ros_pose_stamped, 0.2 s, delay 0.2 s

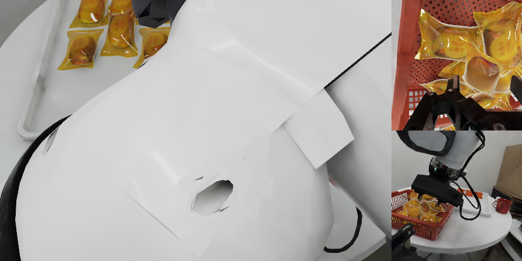R 383 -29 113, 21 50 -84, -48 80 35, 69. Camera -97 -209 855, 61 21 -76, 19 -97 -12
pose: {position: {x: 0.3832, y: -0.0287, z: 0.1132}, orientation: {x: -0.218, y: 0.935, z: 0.227, w: 0.163}}
gripper: {position: 0.0694}

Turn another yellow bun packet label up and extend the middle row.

pose: {position: {x: 0.3990, y: -0.0082, z: 0.0717}, orientation: {x: -0.212, y: 0.934, z: 0.230, w: 0.173}}
gripper: {position: 0.0652}
